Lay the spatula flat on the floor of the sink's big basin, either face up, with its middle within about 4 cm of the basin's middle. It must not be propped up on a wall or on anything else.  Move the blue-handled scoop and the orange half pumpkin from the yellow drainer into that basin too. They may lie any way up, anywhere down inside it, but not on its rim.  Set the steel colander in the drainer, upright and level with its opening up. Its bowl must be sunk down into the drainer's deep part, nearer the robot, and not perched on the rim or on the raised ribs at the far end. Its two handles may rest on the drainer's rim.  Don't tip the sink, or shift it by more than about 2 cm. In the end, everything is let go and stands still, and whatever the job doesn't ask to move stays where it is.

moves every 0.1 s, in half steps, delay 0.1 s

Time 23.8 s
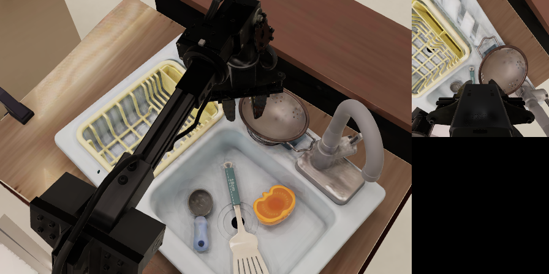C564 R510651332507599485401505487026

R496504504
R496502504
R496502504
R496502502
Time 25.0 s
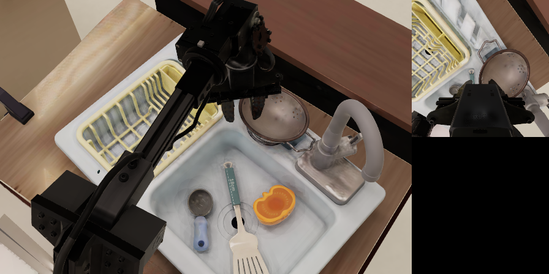C564 R510654334508599485401506486026

R502508500
R502512502
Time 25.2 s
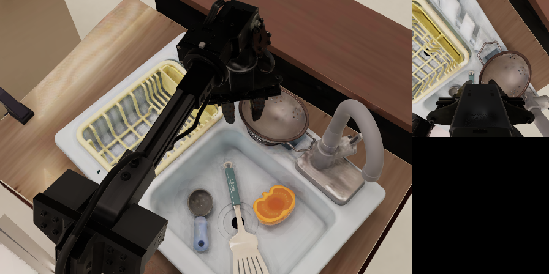C564 R510655334508599485401506486026

R502516502
R502514500
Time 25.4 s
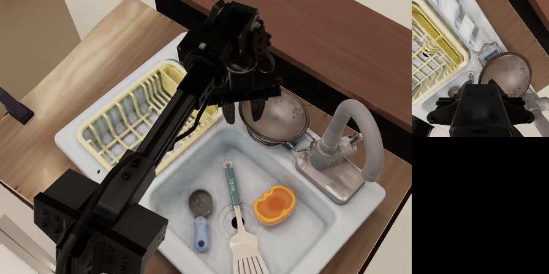C564 R510656334508599485401506486026

R500512500
R500508500500500500473
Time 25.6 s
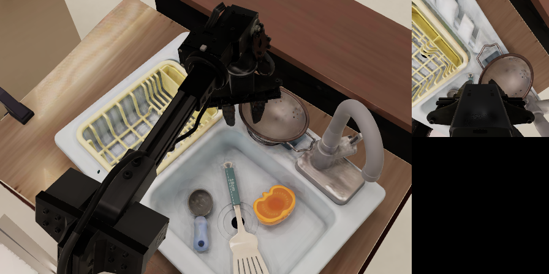C564 R510657334508599485401506487026

R500502500500500500473
R500500500500500500487
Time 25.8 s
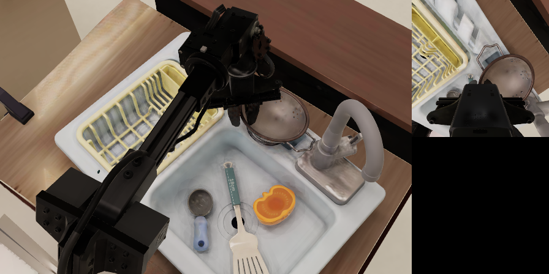C564 R510658334508599485401506486008

R500500498500500502493
R500500498500500502493
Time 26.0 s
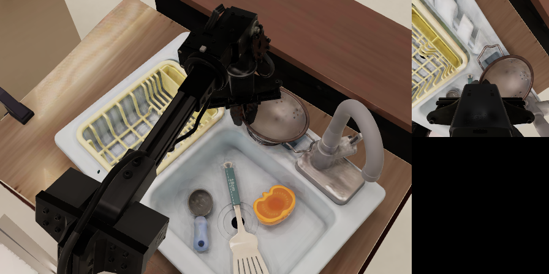C564 R510658334508599485401506486007

R500500500500500500493
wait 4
R498476498
R498450496
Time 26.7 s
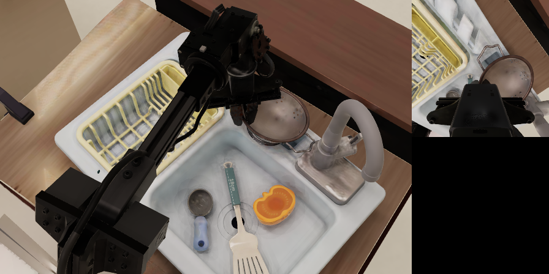C564 R510658334508598485401506486007

R449444489506502495493
R401448491517500486493
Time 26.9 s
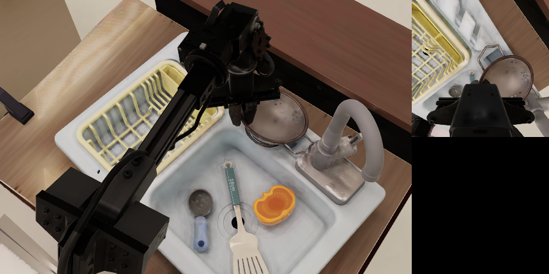C564 R508654332508598483401506489007

R367464493520496482493
R359484497518494482493
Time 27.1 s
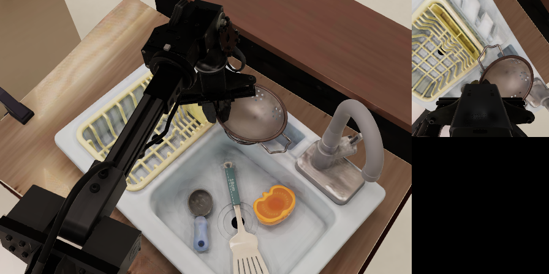C564 R494650332514599490401513490007

R363498493517496484493
R365500493518496482493
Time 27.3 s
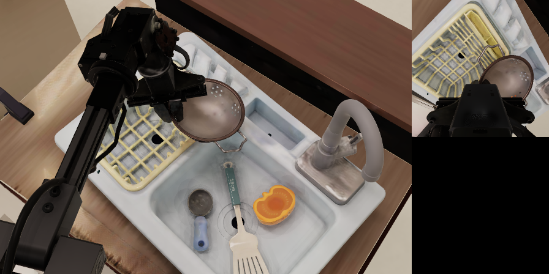C564 R481651331519598494402519492007

R395518496513494487493
R428536499509492493493
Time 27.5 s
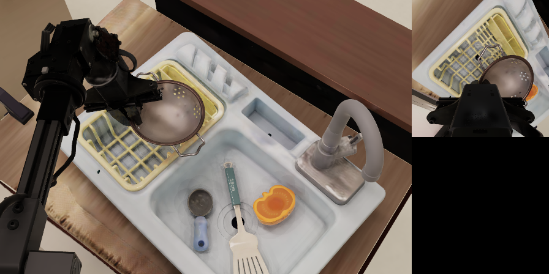C564 R468653331524597500403524491007

R466538499504498498493
R486532499
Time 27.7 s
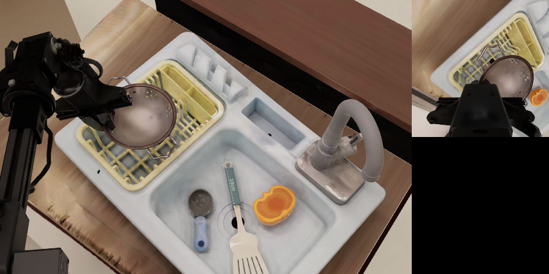C564 R464657330525597502404525490007

R494516503
R500504500
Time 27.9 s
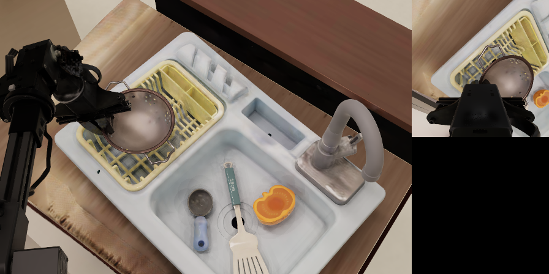C564 R464659330525597501404525491007

R500496504
R500496504
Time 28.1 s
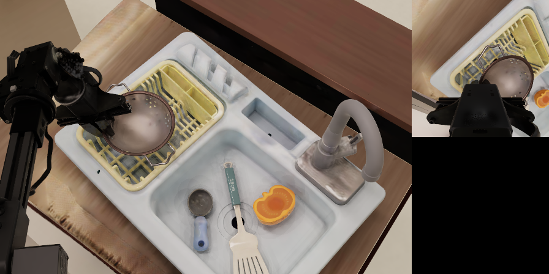C564 R464659330525597502404525491007

R500496504
R500496504
R502496502
R500508504
R501518506
R503520506
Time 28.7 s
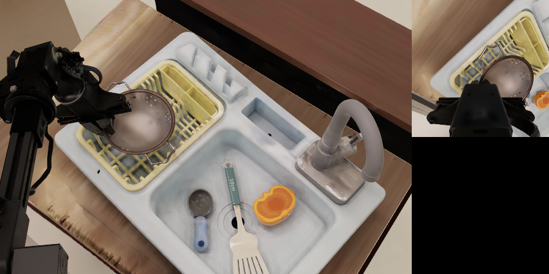C564 R464660332525597503404525492007

R502512502
R502510500
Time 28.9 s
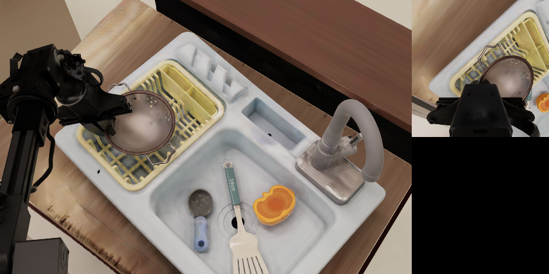C564 R464662332525597503404525491007

R502512500
R502518498
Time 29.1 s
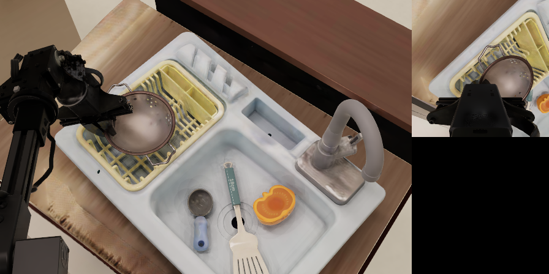C564 R464663332525597503404525491007

R500516498
R500514498
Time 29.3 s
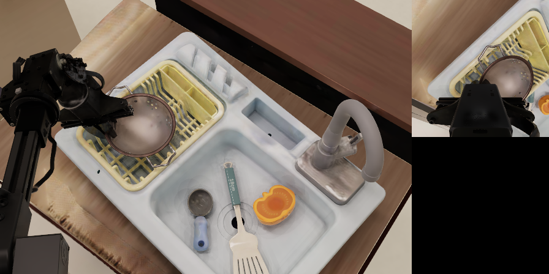C564 R464665332525597503404525491007

R500508500
R502504500
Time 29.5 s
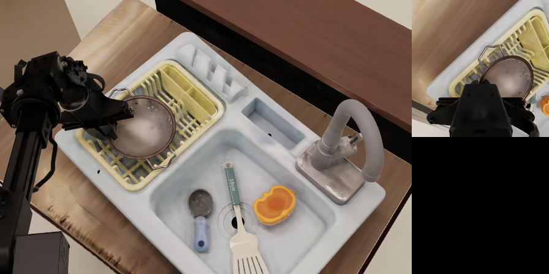C564 R464665332525597503404525492007

hold
hold
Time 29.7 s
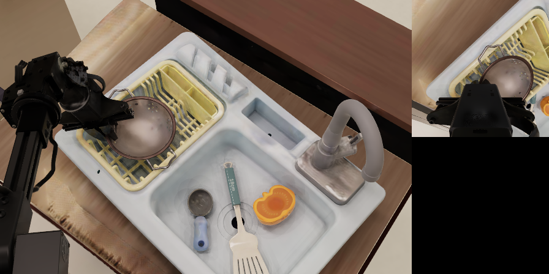C564 R464666332525597503404525492007

hold
R500500500502500500514
R500500500500500500513
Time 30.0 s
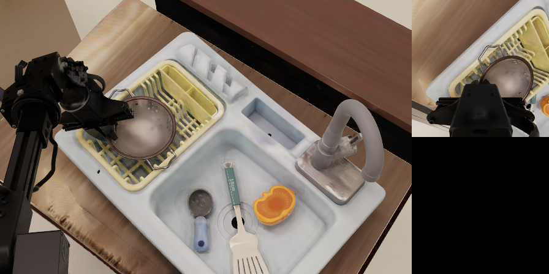C564 R464666332525597503404526492010

R500502498498500500510
hold
